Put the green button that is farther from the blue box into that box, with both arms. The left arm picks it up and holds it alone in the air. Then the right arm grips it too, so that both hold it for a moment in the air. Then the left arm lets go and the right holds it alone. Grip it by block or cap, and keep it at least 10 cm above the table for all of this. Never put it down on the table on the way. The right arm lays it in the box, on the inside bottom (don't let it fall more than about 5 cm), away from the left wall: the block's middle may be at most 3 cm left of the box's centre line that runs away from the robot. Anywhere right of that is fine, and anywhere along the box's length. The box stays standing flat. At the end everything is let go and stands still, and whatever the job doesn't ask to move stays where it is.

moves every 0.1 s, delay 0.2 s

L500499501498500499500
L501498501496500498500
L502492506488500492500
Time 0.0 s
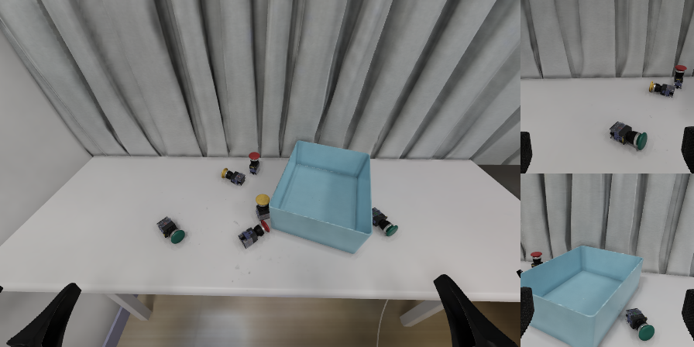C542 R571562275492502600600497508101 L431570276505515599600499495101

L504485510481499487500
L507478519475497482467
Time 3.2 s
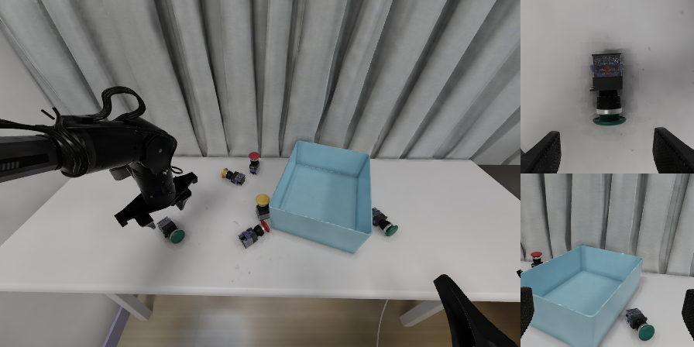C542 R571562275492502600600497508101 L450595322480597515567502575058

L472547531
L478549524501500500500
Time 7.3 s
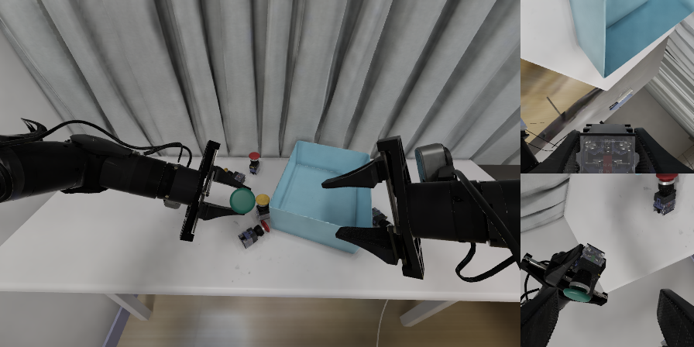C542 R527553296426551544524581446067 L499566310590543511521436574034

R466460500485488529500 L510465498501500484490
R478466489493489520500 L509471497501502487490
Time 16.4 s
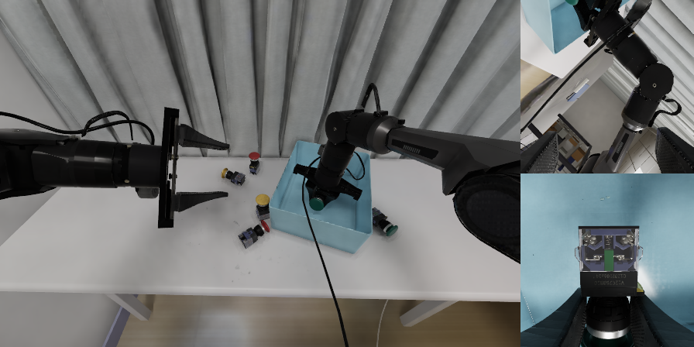C542 R544606340497600505585505447028 L492550309592529525503431572065

R509505514506498493490
R508496515508498494490
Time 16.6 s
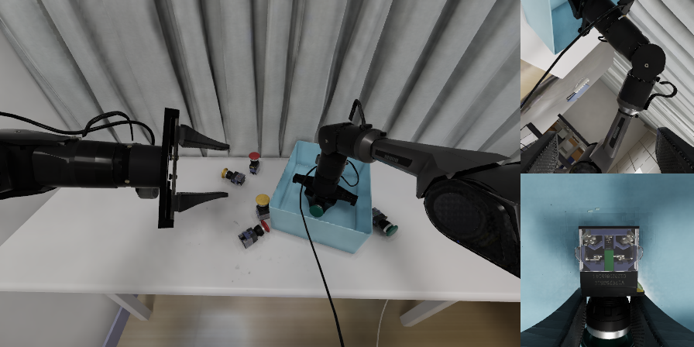C542 R545613341501600501585500447028 L492550309592529525503431572065

R508493514508498494490
R508493513508498494490
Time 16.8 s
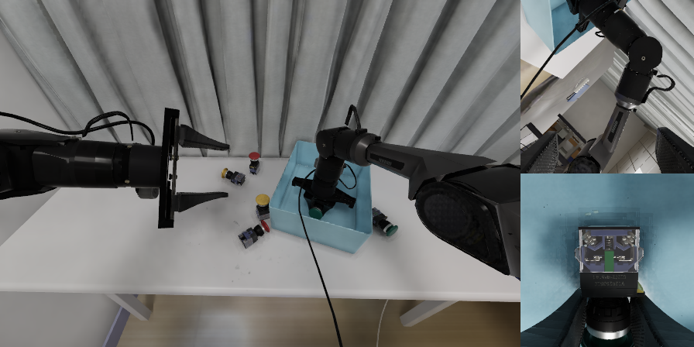C542 R545615341501600500585499447028 L492550309592529525503431572065

R508493513508498494490
R508493512508498494490
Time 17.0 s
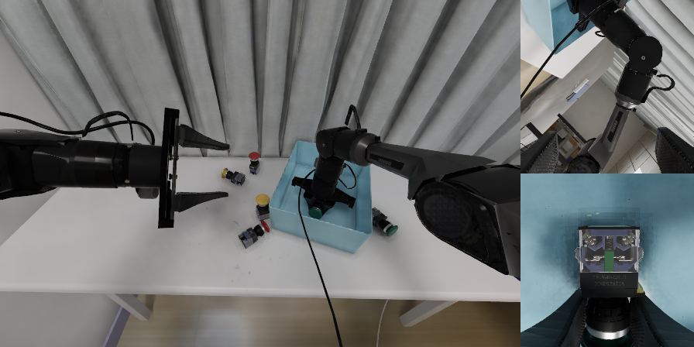C542 R545615341501600500585499447028 L492550309592529525503431572065

R509493512508498494490
R509493512508498494490
R508493511507498494490
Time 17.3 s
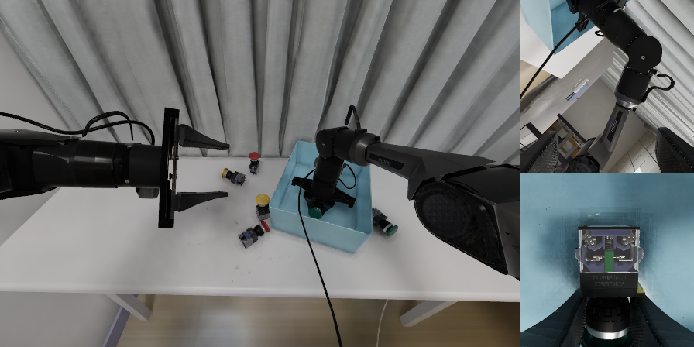C542 R545615341501600500585499447028 L492550309592529525502431572065

R506493509506498496490
R504493507504499498490
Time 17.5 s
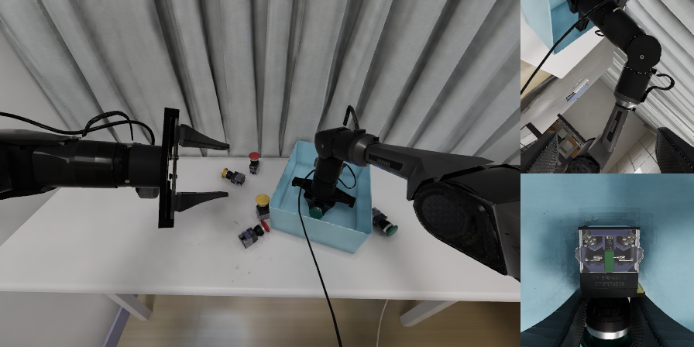C542 R546616342504600502585497448028 L492550309592529525502431572065

R502493504
R501494503
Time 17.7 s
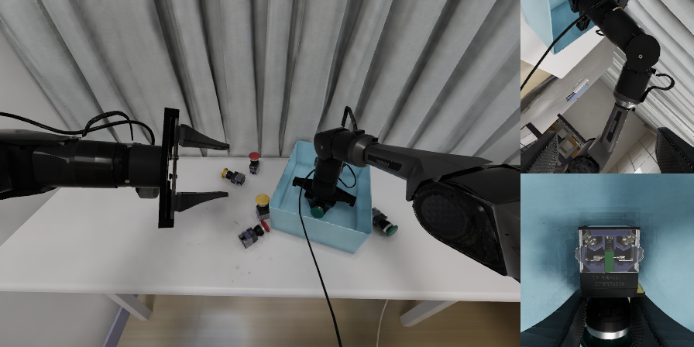C542 R547616343506600504586497449028 L492550309592529525502431572065

R501495502
R501498501
